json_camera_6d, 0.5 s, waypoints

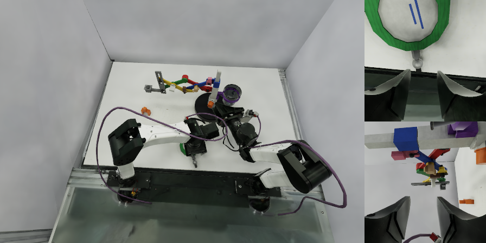R 163 -65 867, -34 -84 41, -9 46 88, 42. L 65 151 893, 6 30 95, 98 -20 0, 40. Camera 930, 0 -47 -88
{"right": {"position": [0.163, -0.065, 0.867], "rotation": [0.936, -0.265, 0.233, -0.088, 0.465, 0.881], "gripper": 0.042}, "left": {"position": [0.065, 0.151, 0.893], "rotation": [-0.188, -0.934, 0.305, 0.980, -0.197, -0.001], "gripper": 0.040}}

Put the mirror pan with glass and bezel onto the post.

{"right": {"position": [0.163, -0.065, 0.867], "rotation": [0.935, -0.266, 0.233, -0.088, 0.465, 0.881], "gripper": 0.042}, "left": {"position": [0.058, 0.160, 0.891], "rotation": [-0.238, -0.910, 0.341, 0.971, -0.213, 0.109], "gripper": 0.039}}
